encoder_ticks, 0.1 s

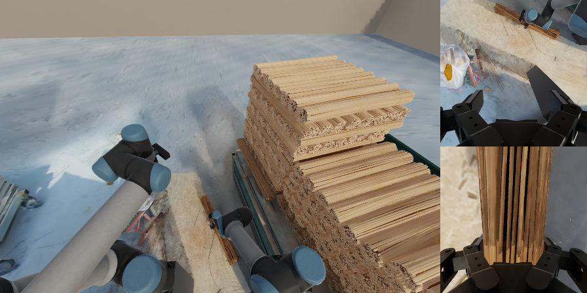R joints -158 37 37 -164 -90 -3, 452 32 33, -1 0 -100, 42 -91 0, 67. L joints -204 -116 117 -90 -90 18, 332 299 1043, -2 2 -100, -68 -74 0, 85. Camera -94 27 1697, 69 -3 -72, -5 -100 0
251,2473,2466,183,1024,2015,67,-276,733,3374,1028,1028,2256,85

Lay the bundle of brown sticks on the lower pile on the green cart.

252,2455,2495,172,1024,2015,27,-276,733,3374,1028,1028,2256,85
